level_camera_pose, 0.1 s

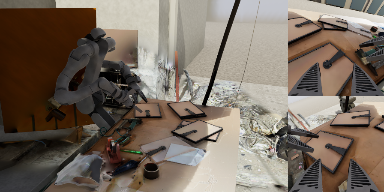R -50 759 1809, 52 66 55, 57 21 -79, 85. L -20 765 1961, 44 63 -64, -71 -21 -68, 101. Camera 854, 0 34 94, 100 0 0
R487690702552566555557521421085 L495691740544563436429479432101

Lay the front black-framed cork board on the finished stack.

R492690707555564554551526418098 L497691748550563440438477425107
